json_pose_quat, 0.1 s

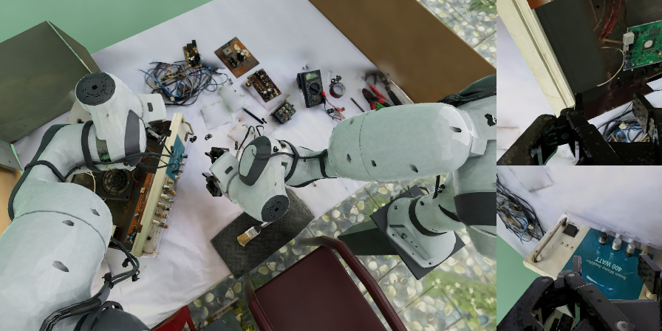R 469 91 143, 70 18 -69, -64 59 -49, 60. L 625 192 193, 19 -4 -98, 88 46 16, 52. Camera 177 127 972, 26 -16 -95, -53 -85 0
{"right": {"position": [0.469, 0.091, 0.143], "rotation": [0.382, -0.442, 0.806, -0.097], "gripper": 0.060}, "left": {"position": [0.625, 0.192, 0.193], "rotation": [0.093, 0.521, 0.848, 0.035], "gripper": 0.052}}

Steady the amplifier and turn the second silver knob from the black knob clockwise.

{"right": {"position": [0.488, 0.115, 0.116], "rotation": [0.383, -0.443, 0.805, -0.098], "gripper": 0.059}, "left": {"position": [0.609, 0.165, 0.186], "rotation": [0.032, 0.423, 0.905, 0.015]}}
